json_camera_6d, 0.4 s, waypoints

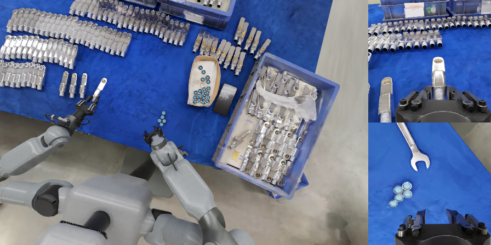R -177 34 934, -34 -28 90, -86 48 -17, 41. L -477 -143 979, 32 -76 57, 92 39 0, 29. Camera 1053, 0 -4 -100
{"right": {"position": [-0.177, 0.034, 0.934], "rotation": [0.386, 0.831, 0.400, -0.859, 0.482, -0.173], "gripper": 0.041}, "left": {"position": [-0.477, -0.143, 0.979], "rotation": [0.221, -0.520, -0.825, 0.922, 0.387, 0.003], "gripper": 0.029}}

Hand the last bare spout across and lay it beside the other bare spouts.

{"right": {"position": [-0.160, 0.062, 0.940], "rotation": [-0.007, 0.936, 0.351, -0.989, 0.044, -0.139], "gripper": 0.040}, "left": {"position": [-0.529, -0.157, 1.030], "rotation": [0.053, -0.536, -0.843, 0.995, 0.095, 0.002], "gripper": 0.000}}
